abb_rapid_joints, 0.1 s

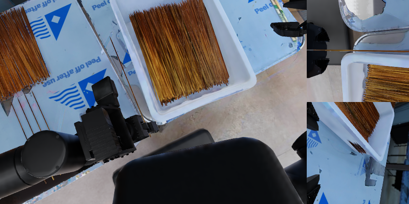R joints 14 -34 -50 -102 -1 35 80, 370 -546 187, 70 40 -59, 48 -88 -4, 82. L joints 103 129 88 -145 163 -1 72, 204 12 203, -7 -31 -95, -4 -95 32, 2. Camera 166 13 823, 18 -9 -98, -44 -90 0
T_ROB_R: MoveAbsJ [13.7,-33.5,-49.5,-101.8,-1.2,35.1,79.6], vmax, fine, tool0;
T_ROB_R: g_MoveTo 82.4;
T_ROB_L: MoveAbsJ [103.1,128.8,88.5,-145.5,163.3,-1.3,72.0], vmax, fine, tool0;
T_ROB_L: g_MoveTo 1.7;

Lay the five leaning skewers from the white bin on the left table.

T_ROB_L: MoveAbsJ [103.0,123.0,87.2,-145.7,162.2,2.8,72.2], vmax, fine, tool0;
T_ROB_L: g_MoveTo 0.0;
